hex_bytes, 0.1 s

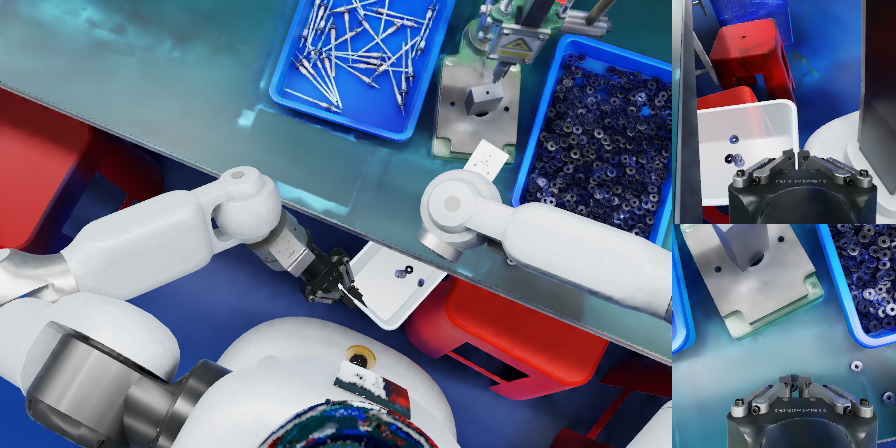R 183 1229 244, 14 97 20, 84 0 -55, 9. L 43 1314 97, 59 70 -41, -67 14 -73, 3. Camera 1241, 0 99 17, 100 0 0

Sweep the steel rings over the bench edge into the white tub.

7898017E3800800800E828117F6814800800800FFF
